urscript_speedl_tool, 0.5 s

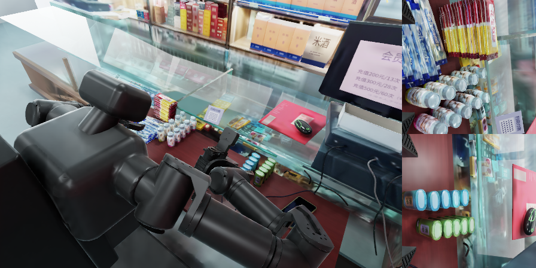R 155 727 624, 51 67 54, 73 0 -68, 108. L -291 753 932, 66 59 47, 60 -2 -80, 108. Camera 866, 0 67 75, 100 0 0

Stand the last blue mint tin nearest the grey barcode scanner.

halt
